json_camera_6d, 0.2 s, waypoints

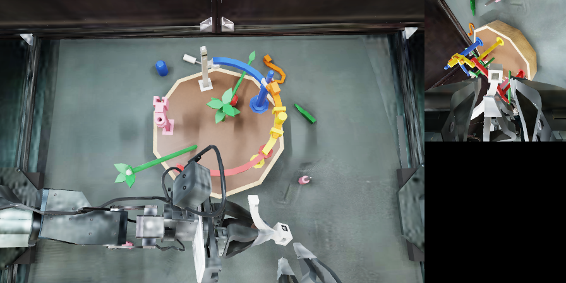R 120 173 488, -12 -63 76, -46 72 52, 34. L 78 133 492, 98 5 17, -11 -61 78, 9. Camera 718, -1 -22 -98
{"right": {"position": [0.120, 0.173, 0.488], "rotation": [0.882, 0.284, 0.375, -0.455, 0.719, 0.525], "gripper": 0.034}, "left": {"position": [0.078, 0.133, 0.492], "rotation": [-0.143, 0.790, 0.596, -0.106, -0.611, 0.784], "gripper": 0.009}}

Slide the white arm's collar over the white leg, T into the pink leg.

{"right": {"position": [0.124, 0.171, 0.471], "rotation": [0.868, 0.326, 0.375, -0.486, 0.717, 0.499], "gripper": 0.035}, "left": {"position": [0.074, 0.121, 0.469], "rotation": [-0.148, 0.783, 0.604, -0.105, -0.620, 0.778], "gripper": 0.000}}
